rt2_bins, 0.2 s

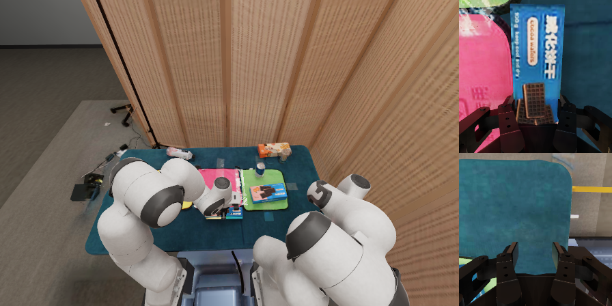R 246 -512 168, -1 1 -100, -100 -6 0, 44. L 298 -8 39, -1 0 -100, -100 -5 1, 46. Camera -116 -47 1087, 63 1 -78, 3 -100 0

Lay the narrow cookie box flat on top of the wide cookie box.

0 128 128 128 128 128 128 120 130 124 149 128 128 128 115
